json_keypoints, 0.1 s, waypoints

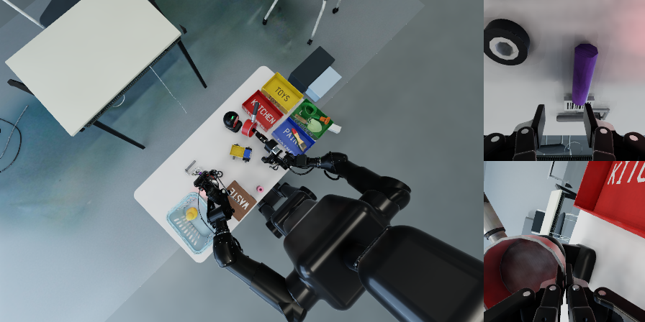R 526 -176 90, 98 -2 -19, -19 -31 -93, 5. L 541 210 62, 50 3 -87, -4 100 1, 43. Camera 385 66 1047, 7 -7 -100, -71 -71 0
{"right": {"points": [408.0, -173.1, 113.2, 528.1, -172.2, 101.9, 523.3, -180.0, 78.4]}, "left": {"points": [481.0, 207.2, 165.7, 539.4, 241.9, 61.9, 542.0, 178.7, 61.5]}}

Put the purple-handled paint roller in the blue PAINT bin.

{"right": {"points": [407.0, -172.2, 113.0, 526.7, -171.6, 99.3, 522.9, -177.8, 80.6]}, "left": {"points": [483.9, 212.4, 155.5, 542.1, 247.4, 51.5, 544.6, 183.4, 51.1]}}
